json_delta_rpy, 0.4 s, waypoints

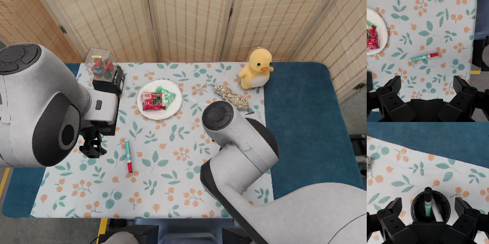R 356 -153 166, 9 -36 -93, -97 -24 0, 85. L 332 257 309, 1 -2 -100, -100 -2 -1, 85. Camera 141 24 861, 40 2 -92, 3 -100 -1

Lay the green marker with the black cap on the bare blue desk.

{"right": {"position": {"x": 1.8, "y": -6.8, "z": -13.1}, "grip": 0.50}}
